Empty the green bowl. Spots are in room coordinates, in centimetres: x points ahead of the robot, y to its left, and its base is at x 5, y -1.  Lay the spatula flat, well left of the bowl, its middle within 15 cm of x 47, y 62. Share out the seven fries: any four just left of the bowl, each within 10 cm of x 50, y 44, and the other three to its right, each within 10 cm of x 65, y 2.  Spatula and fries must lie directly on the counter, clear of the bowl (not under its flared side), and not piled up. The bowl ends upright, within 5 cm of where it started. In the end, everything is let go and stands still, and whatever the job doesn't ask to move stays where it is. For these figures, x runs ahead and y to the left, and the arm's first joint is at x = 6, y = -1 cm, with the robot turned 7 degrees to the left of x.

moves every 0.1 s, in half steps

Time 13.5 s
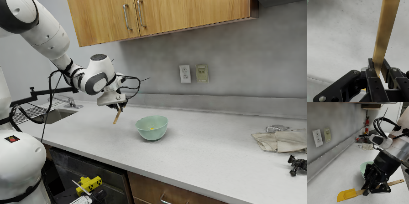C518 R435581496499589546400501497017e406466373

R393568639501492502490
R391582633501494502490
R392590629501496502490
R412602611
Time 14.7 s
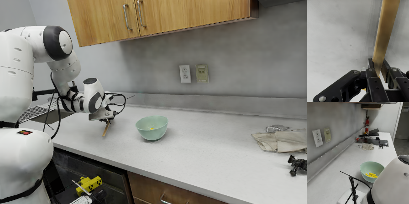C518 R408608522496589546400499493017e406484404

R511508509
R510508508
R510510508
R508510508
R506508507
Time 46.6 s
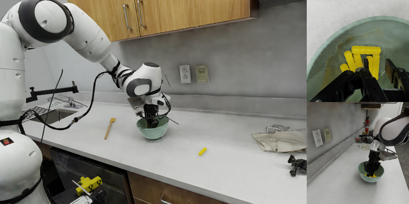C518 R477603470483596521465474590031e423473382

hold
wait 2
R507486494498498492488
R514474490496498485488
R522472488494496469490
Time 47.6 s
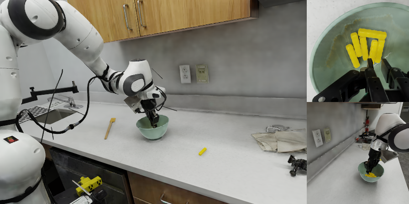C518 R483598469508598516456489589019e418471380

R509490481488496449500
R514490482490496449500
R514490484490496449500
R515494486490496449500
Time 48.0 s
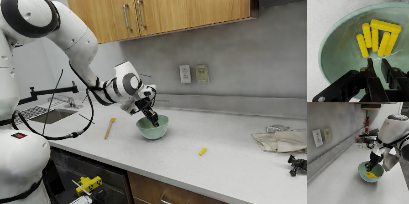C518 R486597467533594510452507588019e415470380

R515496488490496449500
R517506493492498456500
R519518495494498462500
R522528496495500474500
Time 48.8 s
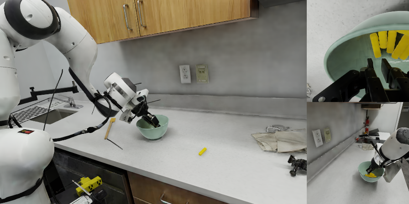C518 R489601465553584506455523586019e413472385

R508502512500498494500
R505502511500498494500
R505502509500498494500
R505504509
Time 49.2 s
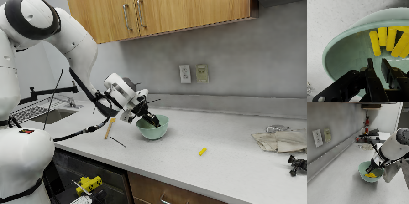C518 R490601466555583506455524586019e413472385

R503504505
R503504503
hold
hold
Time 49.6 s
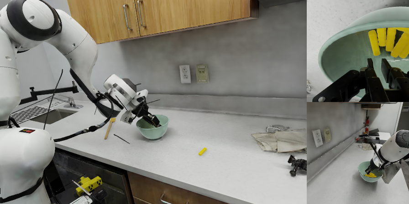C518 R490601466556583506455525586019e412473387

hold
hold
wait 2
R500506500
R502516501
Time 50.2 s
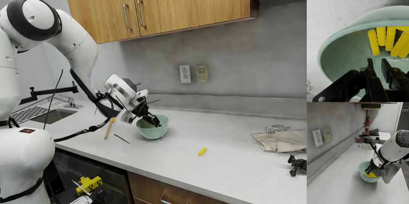C518 R490601467556583506455524586019e412473387

R504520501
R506524500
R509522502
R509518502
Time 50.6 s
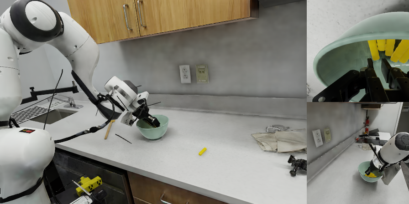C518 R491604466556583506455524586019e413474389

R507512502
R505506503
R499502498
R494502493
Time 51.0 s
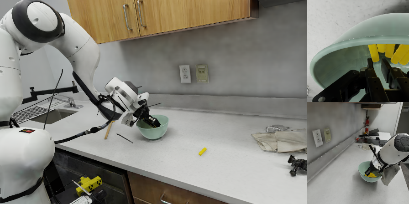C518 R491605466556583506455524586019e413474390

R489502491
R486502487
R486502487
R486502487
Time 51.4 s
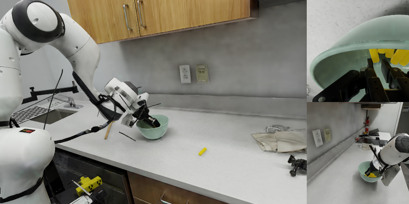C518 R491605466557582507455524586019e413474390

R491504488
R493506489
R495508491
R497510490
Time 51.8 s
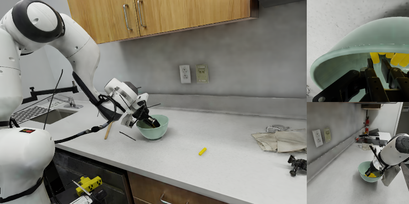C518 R490605466557582507455524586019e413474390

R498510492
R498508492
R496506493
R496504493
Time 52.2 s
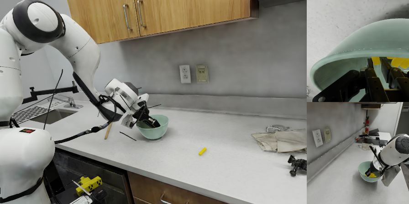C518 R491606466556582506455524586019e413475390

R497504495
R497504495
R497504495
R497504495
R497502495
hold
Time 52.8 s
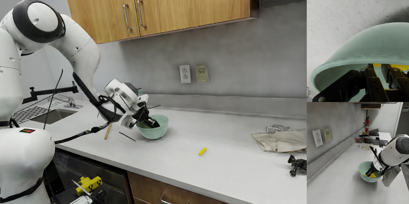C518 R490607465556583506455524586019e413475390

hold
hold
hold
R500498500500500500481
R500498500500500500481
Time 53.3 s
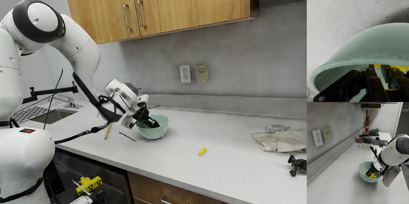C518 R490607465556583506455524586014e413475390

R500498500500500500483
R500498500500500500490
R500498500500500500490
R500498500500500500490
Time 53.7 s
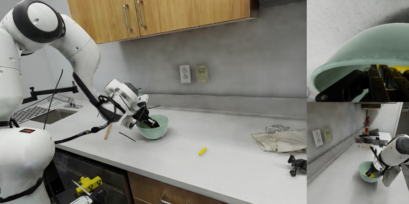C518 R490607465556583506455524586010e413474390

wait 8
R500472500
R500446500
R499400498
R497364495
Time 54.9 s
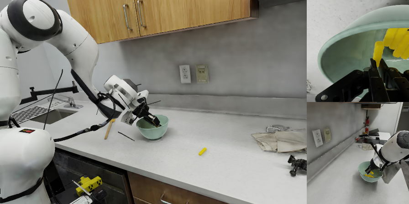C518 R492599467557582508455523586010e412472385

R498364486
R500378475495498505490
R528426451497494511490
R558468430498492517490
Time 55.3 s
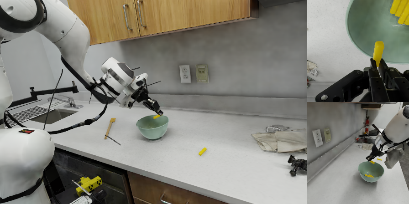C518 R495581465557582509454523586010e412466373

R594498410500488525490
R613510405504486530490
R587512431504488524490
R582520443506486521490
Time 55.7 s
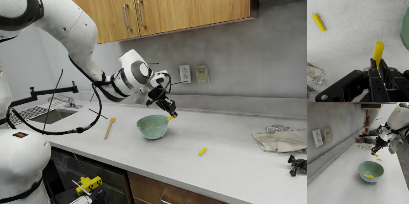C518 R511580450546588512448515584010e415466368

R552524469506488515490
R560536469507486519490
R554538477504488515490
R575566469507488517490
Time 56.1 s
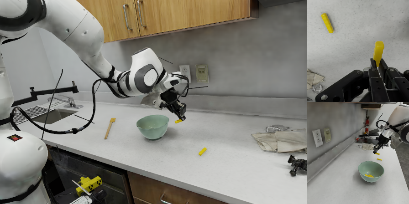C518 R518583443536591518443507582010e419467368

R596592464507486519490
R592618471506488513490
R582634482502490508490
R554626502501494502490
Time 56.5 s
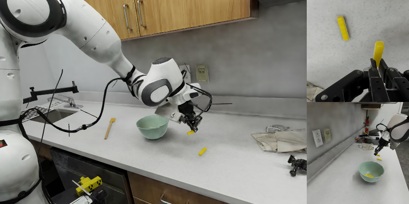C518 R529595435529593522439500579010e427471374

R530608519
R517580526
R513556524
R513534519
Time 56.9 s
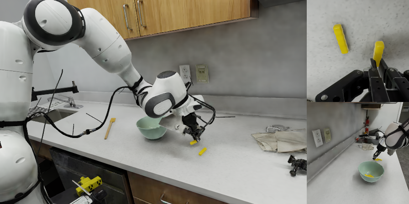C518 R530606436529593522438501579010e434476379

R514522513
R513516511
R511514509
R511516509
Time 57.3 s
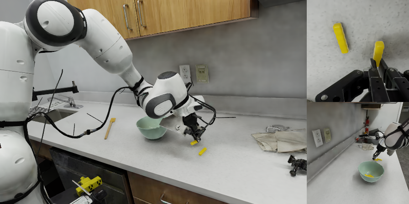C518 R531607437529593522438501579010e435477379

R509516510
R509516510
R508514508
R505510505
